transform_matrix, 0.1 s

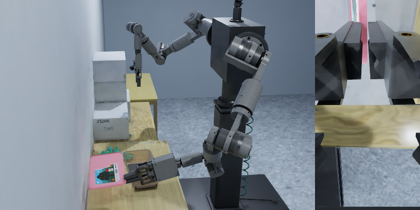R 399 -474 290, 1 -1 -100, 3 -100 1, 74. L 493 458 178, 97 4 -24, -24 -1 -97, 5. Camera 512 1774 972, -10 -93 -34, -99 10 0
right matrix: 1.000 0.027 0.009 0.399 0.028 -1.000 -0.009 -0.474 0.008 0.009 -1.000 0.290; gripper: 0.074
left matrix: 0.046 -0.243 0.969 0.493 -0.999 -0.011 0.045 0.458 0.000 -0.970 -0.243 0.178; gripper: 0.005

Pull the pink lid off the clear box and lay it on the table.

left matrix: 0.046 -0.261 0.964 0.493 -0.999 -0.013 0.044 0.457 0.001 -0.965 -0.262 0.167; gripper: 0.000
